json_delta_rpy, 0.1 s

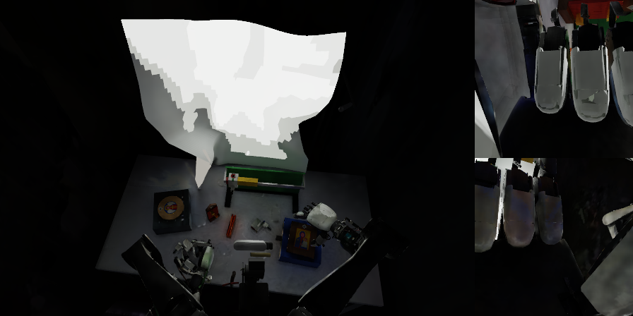R 310 -235 187, -18 70 -69, -83 -49 -28, 96, tips 38 133 71, 41 7 80, 26 76 7, 41 75 -8, 54 72 -21. L 296 243 26, 42 45 -79, 74 -68 1, 36, tips 45 -101 68, 44 -39 71, 25 -71 7, 30 -78 -18, 50 -69 -22. Camera -93 22 1288, 56 0 -83, -2 -100 -2

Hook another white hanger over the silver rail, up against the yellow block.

{"left": {"position": {"x": 0.2, "y": -0.1, "z": 1.0}, "rotation": {"roll": 0.0, "pitch": -0.3, "yaw": 0.0}, "grip": 0.00}}
